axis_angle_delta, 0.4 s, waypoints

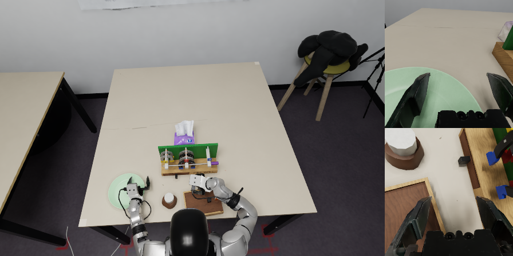R 313 -19 86, 36 58 -73, 93 -24 27, 63. L 377 262 43, 99 -3 -15, -2 -100 7, 82. Camera -88 2 1150, 57 -3 -82, -7 -100 -1

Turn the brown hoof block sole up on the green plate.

right position: -3.2 8.2 -0.6; rotation: -0.65 0.33 0.68 32.2; gripper: 6.2
